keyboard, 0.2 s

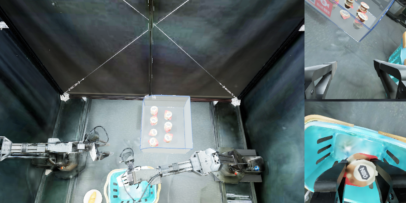R -87 1086 119, -16 98 12, 93 11 35, 30. L -220 1123 276, 84 53 13, 40 -43 -81, 62. Camera 1238, 1 89 46, 100 -1 0

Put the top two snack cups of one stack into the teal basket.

R> a3 f3 s6 x6
